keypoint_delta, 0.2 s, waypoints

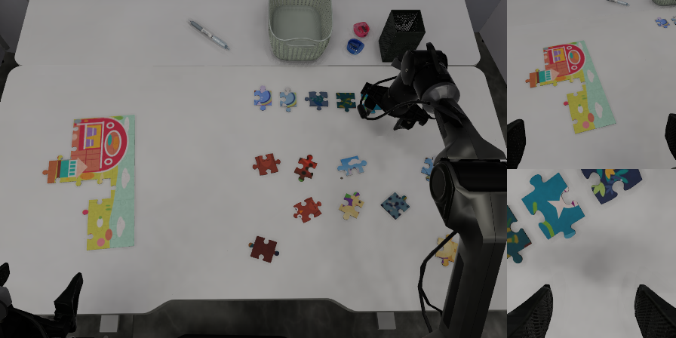R 305 802 507, 0 99 16, 85 9 -51, 59. L -294 618 115, 9 53 84, 99 2 -12, 100. Camera 863, 2 91 42, 100 -2 0

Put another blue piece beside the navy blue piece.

R461498456522504510476502450 L500500500
